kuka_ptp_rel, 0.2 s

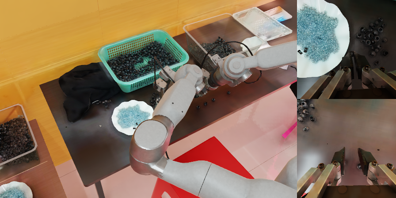R joints 43 63 -86 92 149 -25 50, 602 -39 54, 42 9 -91, 22 -98 1, 27. L joints -30 -58 69 -86 -151 11 -74, 636 153 53, 41 14 -90, 33 -94 0, 5. Camera -50 591 1031, 57 -33 -75, -50 -87 0

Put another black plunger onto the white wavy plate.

R: PTP_REL {A1 -1.78, A2 3.93, A3 2.22, A4 -4.37, A5 0.68, A6 -0.88, A7 1.42}
L: PTP_REL {A1 -0.40, A2 3.97, A3 0.45, A4 -2.40, A5 1.41, A6 2.38, A7 2.02}
L: GRIP(0.0)
